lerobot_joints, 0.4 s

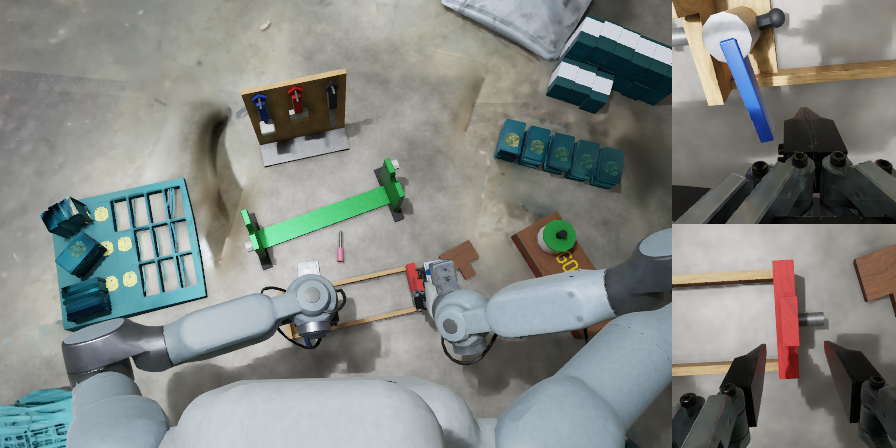R joints 9 38 -111 117 108 8 46, 249 -219 123, 26 4 -96, 19 -98 1, 40. L joints 42 -62 46 -104 -121 11 -83, 178 26 103, -11 -1 -99, 11 -99 0, 0. Camera 126 -12 1329, 23 -1 -97, -3 -100 0
{"right_j1.pos": 8.8, "right_j2.pos": 38.2, "right_j3.pos": -111.4, "right_j4.pos": 117.1, "right_j5.pos": 108.3, "right_j6.pos": 7.9, "right_j7.pos": 45.6, "right_grip.pos": 40, "left_j1.pos": 42.4, "left_j2.pos": -61.7, "left_j3.pos": 45.9, "left_j4.pos": -104.2, "left_j5.pos": -120.6, "left_j6.pos": 10.8, "left_j7.pos": -83.4, "left_grip.pos": 0}

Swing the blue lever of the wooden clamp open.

{"right_j1.pos": 8.8, "right_j2.pos": 38.2, "right_j3.pos": -111.4, "right_j4.pos": 117.1, "right_j5.pos": 108.3, "right_j6.pos": 7.9, "right_j7.pos": 45.6, "right_grip.pos": 39, "left_j1.pos": 41.8, "left_j2.pos": -59.1, "left_j3.pos": 50.9, "left_j4.pos": -108.6, "left_j5.pos": -118.2, "left_j6.pos": 2.9, "left_j7.pos": -81.9, "left_grip.pos": 0}
